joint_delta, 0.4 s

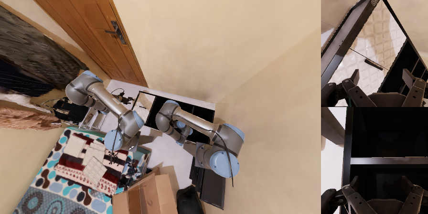R joints -23 -197 -109 57 97 -14, 237 -8 368, 3 38 -93, 99 -15 -3, 88. L joints -31 -166 -97 -29 63 34, 456 559 471, 21 -53 -82, 42 -71 57, 88. Camera 71 -20 1598, 31 15 -94, 18 -98 -10

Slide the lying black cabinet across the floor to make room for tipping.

R553485493528481549474 L500500500500500500499
